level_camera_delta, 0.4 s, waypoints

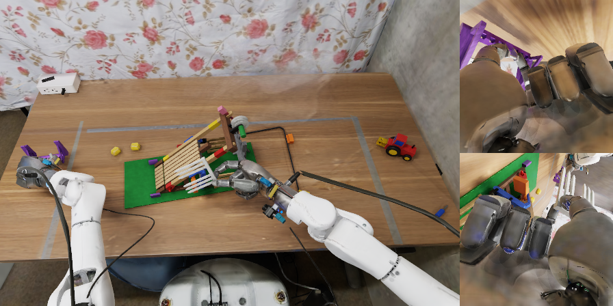R -44 706 398, -97 21 -12, 0 -50 -87, 5, tips -37 -158 234, -38 -170 235, -19 -148 138, 2 -149 134, 22 -157 126. L -603 852 558, -13 80 59, -98 0 -22, 15, tips -68 157 223, -69 181 225, -35 155 127, -17 158 124, 2 165 116. Camera 896, 0 83 56, 100 0 0

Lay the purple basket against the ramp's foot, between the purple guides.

R479514503462510520495t500501500i500500500m500500500r500500500l500500500 L579457467508531516485
